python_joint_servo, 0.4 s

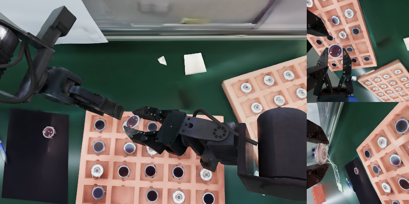R joints -36 -52 82 -127 123 -26 16, 259 45 255, 27 74 -61, -86 47 19, 41. L joints -40 55 -52 -104 138 69 40, 275 92 316, -21 -58 -79, -27 -74 62, 60. Camera 179 5 785, 24 -2 -97, -2 -100 2
right.servo_j([-0.624, -0.913, 1.430, -2.221, 2.154, -0.454, 0.271])
right.gripper.move(0.041)
left.servo_j([-0.701, 0.960, -0.915, -1.814, 2.410, 1.210, 0.703])
left.gripper.move(0.060)

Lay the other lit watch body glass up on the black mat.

right.servo_j([-0.694, -0.914, 1.512, -2.253, 2.368, -0.496, 0.217])
right.gripper.move(0.030)
left.servo_j([-0.704, 0.961, -0.919, -1.814, 2.409, 1.208, 0.700])
